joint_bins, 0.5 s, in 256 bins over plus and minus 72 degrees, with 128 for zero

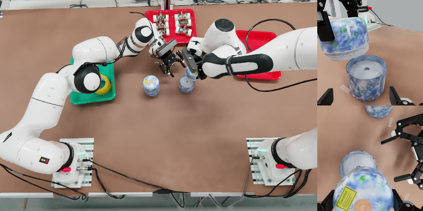R joints 19 12 22 -128 4 146 -75, 420 -134 141, 0 18 -98, 93 37 6, 87. L joints -19 78 -31 -49 -32 99 119, 453 -65 68, -69 -60 -39, -65 76 0, 89. Camera -62 34 1051, 31 2 -95, -2 -100 -3

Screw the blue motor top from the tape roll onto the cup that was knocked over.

132 131 126 132 120 121 127 134 128 129 128 129 128 127 128 255
